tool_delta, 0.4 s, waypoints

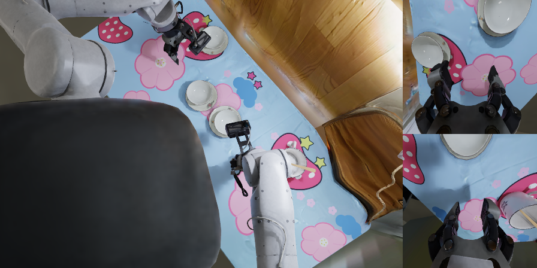R 132 942 80, -10 98 17, 97 5 23, 51. L -56 947 447, 32 93 -19, -61 5 -79, 81. Camera 1034, 0 99 17, 100 0 0

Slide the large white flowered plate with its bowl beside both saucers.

R500500500500500500499 L466383493496513526495
